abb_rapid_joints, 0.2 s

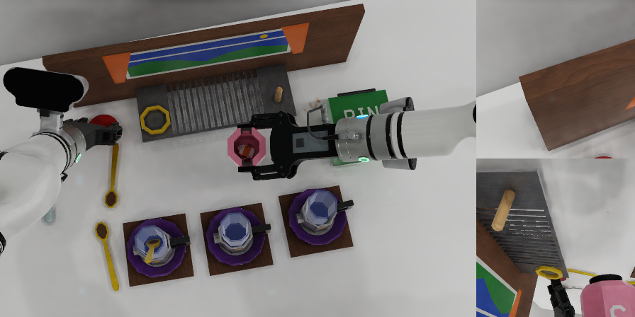R joints 40 101 60 43 -55 52 -292, 423 -6 138, 23 83 -50, -97 14 -21, 52. L joints -51 -94 -43 -41 -69 34 176, 529 219 39, 47 -15 -87, -31 -95 0, 45. Camera 174 51 929, 29 -5 -96, -16 -99 0
T_ROB_R: MoveAbsJ [40.5,100.9,60.0,43.5,-54.5,52.0,-291.9], vmax, fine, tool0;
T_ROB_R: g_MoveTo 51.9;
T_ROB_L: MoveAbsJ [-51.2,-94.4,-43.4,-41.2,-69.0,33.7,175.8], vmax, fine, tool0;
T_ROB_L: g_MoveTo 44.5;

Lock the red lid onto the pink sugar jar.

T_ROB_R: g_MoveTo 10.6;
T_ROB_L: MoveAbsJ [-51.9,-96.0,-44.0,-38.0,-70.8,33.0,179.1], vmax, fine, tool0;
T_ROB_L: g_MoveTo 30.5;
